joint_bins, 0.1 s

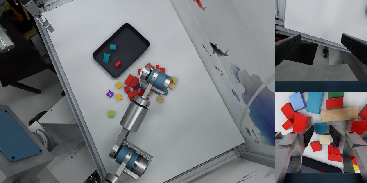R joints 154 -99 -105 -39 10 94 91, 590 -136 18, 16 5 -99, -95 -26 -17, 40. L joints -123 -80 110 -116 -33 141 -36, 412 390 159, -1 -1 -100, -5 -100 1, 92. Camera 379 -265 1096, 11 12 -99, 70 -71 0

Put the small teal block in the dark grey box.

127 128 128 126 128 129 128 0 128 128 128 128 128 128 128 252
